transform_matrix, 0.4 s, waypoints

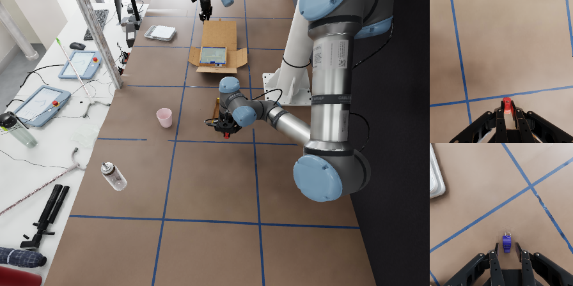R 499 -657 41, 0 0 -100, -52 -85 0, 44. L 342 403 79, 0 0 -100, 99 -15 0, 20. Camera 372 1111 1020, 2 -57 -82, -100 -3 -1
right matrix: 0.853 -0.522 -0.001 0.499 -0.522 -0.853 0.001 -0.657 -0.002 0.000 -1.000 0.041; gripper: 0.044
left matrix: 0.148 0.989 0.000 0.342 0.989 -0.148 -0.002 0.403 -0.002 0.000 -1.000 0.079; gripper: 0.020

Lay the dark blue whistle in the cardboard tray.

right matrix: 0.853 -0.522 -0.002 0.499 -0.522 -0.853 0.001 -0.656 -0.002 0.000 -1.000 0.033
left gripper: 0.000
